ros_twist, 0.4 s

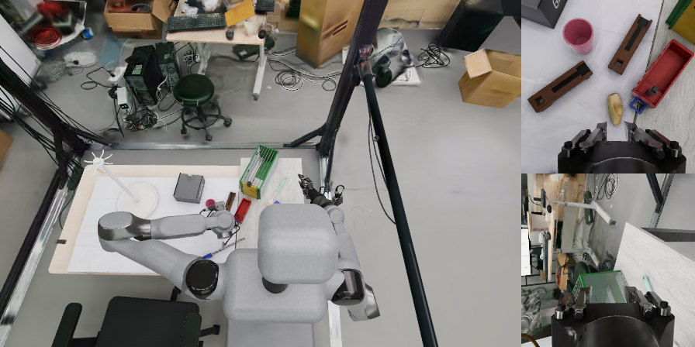R 507 -137 158, 82 36 -45, -41 -18 -89, 45. L 287 206 73, 24 6 -97, 26 -97 0, 23. Camera -105 30 1365, 47 1 -88, 1 -100 -1

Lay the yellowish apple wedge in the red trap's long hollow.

right_twist: {linear: {x: 0.000, y: 0.000, z: 0.000}, angular: {x: 0.00, y: 0.00, z: 0.00}}
right_gripper: {position: 0.045}
left_twist: {linear: {x: 0.032, y: 0.004, z: -0.056}, angular: {x: 0.00, y: 0.00, z: 0.07}}
left_gripper: {position: 0.039}
